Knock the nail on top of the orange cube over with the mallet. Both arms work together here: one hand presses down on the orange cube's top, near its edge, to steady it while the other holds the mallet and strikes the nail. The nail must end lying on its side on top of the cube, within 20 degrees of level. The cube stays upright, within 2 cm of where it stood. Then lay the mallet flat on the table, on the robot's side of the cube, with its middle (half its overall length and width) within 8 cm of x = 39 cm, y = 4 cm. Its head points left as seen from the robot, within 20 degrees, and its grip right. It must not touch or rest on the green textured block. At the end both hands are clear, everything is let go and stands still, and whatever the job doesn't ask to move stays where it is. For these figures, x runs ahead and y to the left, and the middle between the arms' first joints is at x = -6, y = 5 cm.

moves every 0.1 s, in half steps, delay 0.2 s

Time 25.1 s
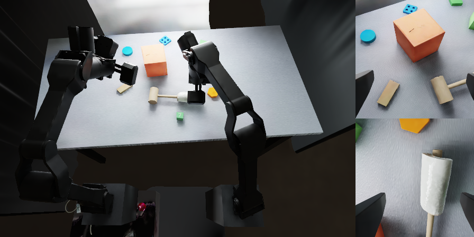C567 R517672358503597523494523403070 L453643362532571563590498456087

done
